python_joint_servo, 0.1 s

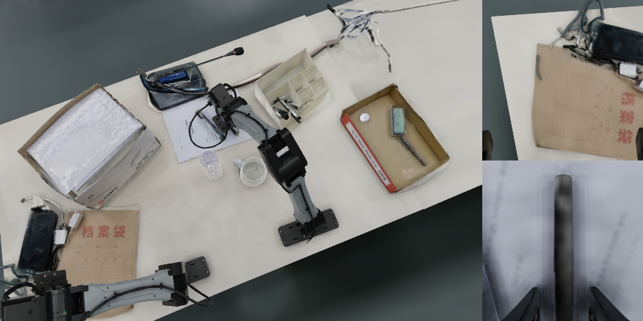R joints 16 127 93 -42 0 0, 456 -99 16, 24 7 -97, 27 -96 0, 35. L joints 79 76 105 -88 0 0, 48 491 352, 10 52 -85, 98 -18 0, 98. Camera 3 11 1331, 22 -8 -97, -34 -94 0
right.servo_j([0.285, 2.217, 1.618, -0.725, -0.001, 0.004])
right.gripper.move(0.035)
left.servo_j([1.386, 1.318, 1.835, -1.533, -0.001, -0.006])
left.gripper.move(0.098)

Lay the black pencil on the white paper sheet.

right.servo_j([0.282, 2.155, 1.652, -0.819, 0.001, -0.002])
